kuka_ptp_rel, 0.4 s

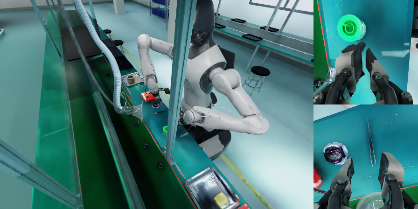R joints -149 59 122 -120 -85 -41 -10, 215 -148 106, -30 12 -95, 27 96 3, 41. L joints 85 -27 -63 -133 54 -42 -48, 241 147 144, 10 -50 -86, -99 4 -14, 0. Camera 693 667 985, -35 -64 -69, -88 48 0

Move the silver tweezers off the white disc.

R: PTP_REL {A1 0.89, A2 5.70, A3 -1.19, A4 0.40, A5 1.42, A6 2.10, A7 -0.25}
R: GRIP(39.9)
L: PTP_REL {A1 -2.84, A2 -2.57, A3 2.67, A4 0.52, A5 0.21, A6 -1.36, A7 -1.78}
